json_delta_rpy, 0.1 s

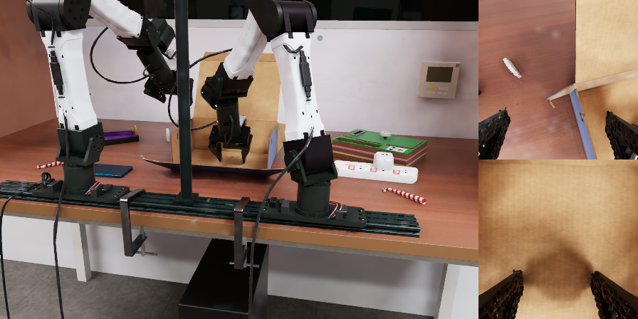R 318 -17 17, 41 2 -91, 4 -100 0, 60. L 388 166 159, 61 -17 -78, -27 -96 0, 87. Camera -749 -257 367, 93 19 -31, 20 -98 1

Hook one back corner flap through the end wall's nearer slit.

{"left": {"position": {"x": -0.2, "y": -0.8, "z": -2.2}, "rotation": {"roll": -0.2, "pitch": -0.1, "yaw": -1.2}, "grip": 0.99}}
